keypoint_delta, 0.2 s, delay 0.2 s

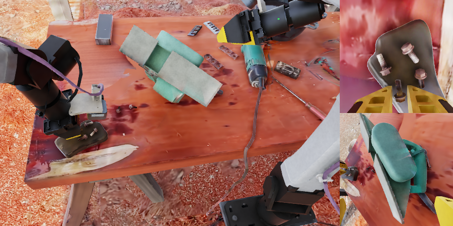R 178 352 496, -75 62 21, 59 49 64, 92. L -187 519 318, 20 98 6, 27 1 -96, 12. Camera 557, 7 80 59, 100 -9 0

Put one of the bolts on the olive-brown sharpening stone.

R500500500497497497502502503 L501507504501501481494502507
